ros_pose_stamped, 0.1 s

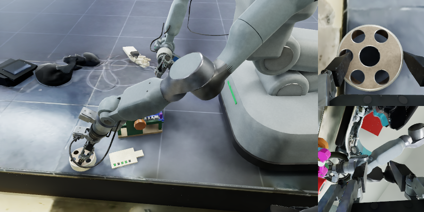R 345 -45 262, 12 99 7, -50 0 87, 40. L 672 202 41, 52 -3 -85, -10 -100 -2, 81. Camera 368 863 873, -1 -76 -65, -100 2 0
right_pose: {position: {x: 0.3448, y: -0.0454, z: 0.2624}, orientation: {x: -0.135, y: 0.669, z: 0.695, w: 0.229}}
right_gripper: {position: 0.0404}
left_pose: {position: {x: 0.6719, y: 0.2017, z: 0.0414}, orientation: {x: 0.961, y: -0.049, z: 0.272, w: 0.003}}
left_gripper: {position: 0.0810}

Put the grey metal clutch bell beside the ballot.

right_pose: {position: {x: 0.3449, y: -0.0454, z: 0.2624}, orientation: {x: -0.134, y: 0.669, z: 0.694, w: 0.229}}
right_gripper: {position: 0.0400}
left_pose: {position: {x: 0.6415, y: 0.1857, z: 0.0524}, orientation: {x: 0.958, y: -0.076, z: 0.275, w: 0.020}}
left_gripper: {position: 0.0395}
